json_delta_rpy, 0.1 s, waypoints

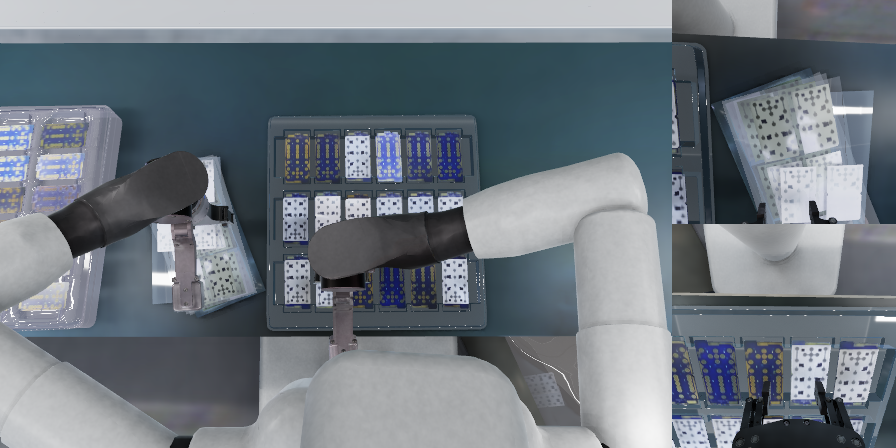R 235 47 47, -1 0 -100, -1 100 0, 49. L 332 275 49, 0 1 -100, -7 100 1, 49. Camera 131 55 1137, 18 0 -98, 0 -100 0

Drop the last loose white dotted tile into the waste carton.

{"right": {"position": {"x": 2.0, "y": 10.0, "z": -4.0}, "rotation": {"roll": -0.2, "pitch": -0.3, "yaw": 0.1}, "grip": 0.67}, "left": {"position": {"x": 0.0, "y": 6.0, "z": -2.0}, "rotation": {"roll": -0.1, "pitch": 0.1, "yaw": -0.1}, "grip": 0.68}}
